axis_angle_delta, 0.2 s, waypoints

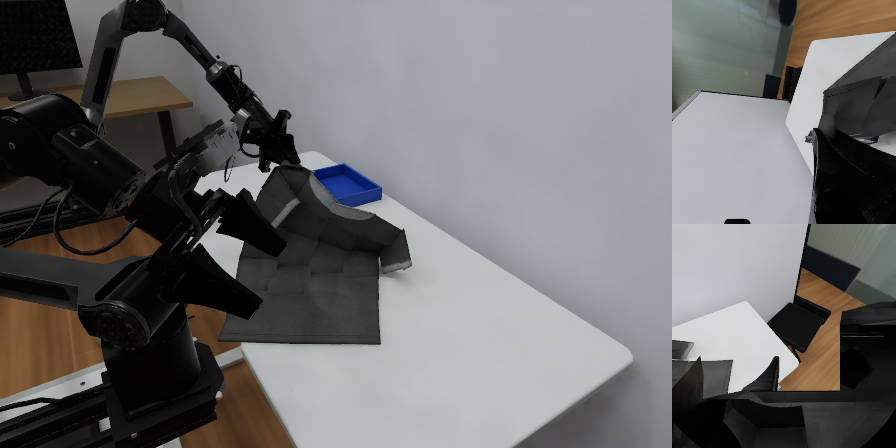R 99 -397 351, 61 -54 -58, -62 -78 8, 100. L 337 25 261, 10 -93 -35, -27 32 -91, 12. Camera -19 -734 602, 45 74 -50, 85 -52 0

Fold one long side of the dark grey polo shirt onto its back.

right rotation: 0.69 0.72 -0.01 0.1
left position: -0.5 2.5 -3.6; rotation: 0.92 -0.24 -0.32 2.0; gripper: 0.0
